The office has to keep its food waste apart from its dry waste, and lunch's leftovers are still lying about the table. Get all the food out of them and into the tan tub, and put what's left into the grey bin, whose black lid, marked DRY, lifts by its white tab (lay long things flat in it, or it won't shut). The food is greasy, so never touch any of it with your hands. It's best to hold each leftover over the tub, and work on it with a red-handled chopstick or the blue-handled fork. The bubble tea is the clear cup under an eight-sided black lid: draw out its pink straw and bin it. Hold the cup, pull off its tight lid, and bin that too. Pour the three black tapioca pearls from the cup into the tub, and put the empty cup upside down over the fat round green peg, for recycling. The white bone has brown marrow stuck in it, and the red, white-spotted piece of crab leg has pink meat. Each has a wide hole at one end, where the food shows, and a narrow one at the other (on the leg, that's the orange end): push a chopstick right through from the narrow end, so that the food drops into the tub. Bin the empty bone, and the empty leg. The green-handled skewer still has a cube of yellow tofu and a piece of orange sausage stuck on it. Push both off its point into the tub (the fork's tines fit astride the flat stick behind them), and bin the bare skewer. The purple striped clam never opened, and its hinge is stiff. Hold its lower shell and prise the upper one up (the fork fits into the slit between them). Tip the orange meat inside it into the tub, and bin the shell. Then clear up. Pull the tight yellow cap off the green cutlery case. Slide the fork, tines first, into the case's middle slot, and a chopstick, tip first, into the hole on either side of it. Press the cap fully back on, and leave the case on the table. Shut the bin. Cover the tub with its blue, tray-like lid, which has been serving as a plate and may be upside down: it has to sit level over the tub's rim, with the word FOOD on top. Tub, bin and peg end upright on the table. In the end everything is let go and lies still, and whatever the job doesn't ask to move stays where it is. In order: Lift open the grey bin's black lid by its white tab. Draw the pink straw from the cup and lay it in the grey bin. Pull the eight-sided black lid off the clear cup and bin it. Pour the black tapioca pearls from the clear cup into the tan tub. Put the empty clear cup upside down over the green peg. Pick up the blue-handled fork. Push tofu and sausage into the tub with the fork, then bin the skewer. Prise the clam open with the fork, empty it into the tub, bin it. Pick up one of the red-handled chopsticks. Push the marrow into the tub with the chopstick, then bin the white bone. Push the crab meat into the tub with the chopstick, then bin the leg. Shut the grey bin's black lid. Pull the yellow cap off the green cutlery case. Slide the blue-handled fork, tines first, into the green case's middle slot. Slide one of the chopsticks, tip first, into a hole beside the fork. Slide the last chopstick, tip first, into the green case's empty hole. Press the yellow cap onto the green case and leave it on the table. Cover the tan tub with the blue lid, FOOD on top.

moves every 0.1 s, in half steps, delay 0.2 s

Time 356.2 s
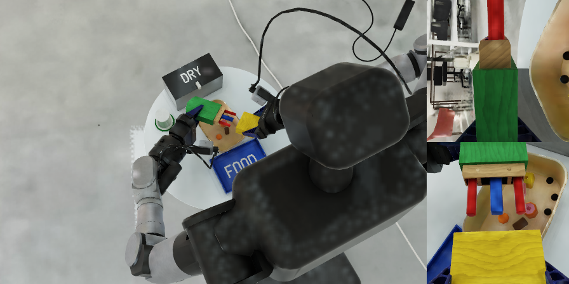C574 R524810352431572504539533586070e630728363 L493814367555530578499594466024e467756256

hold
hold
R504504499
R504504499
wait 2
R494502500
R488504502498498501490
R483502506
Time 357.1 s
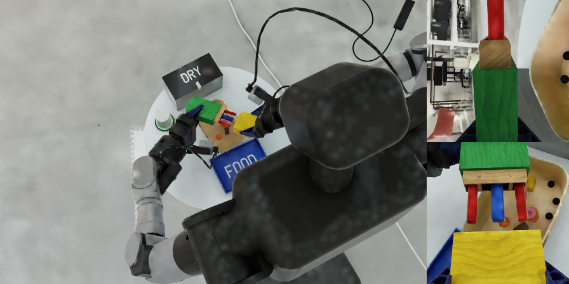C574 R523810352431572504539533586070e628728363 L493814367555530578499594466024e467756256

R482502510
R479500507
R481500507
R482502508
R482502508
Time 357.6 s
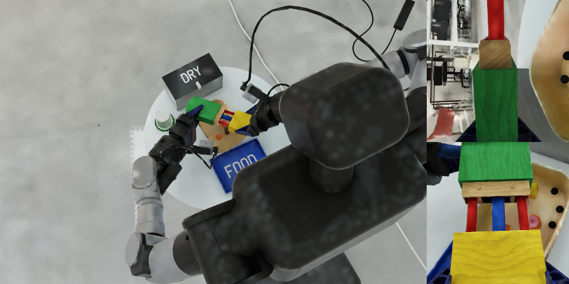C574 R519811354431572503538534586070e624729365 L493814367555530578499594466024e467756256

R479500507
R479500507
R486502507
R486502507
R484502508
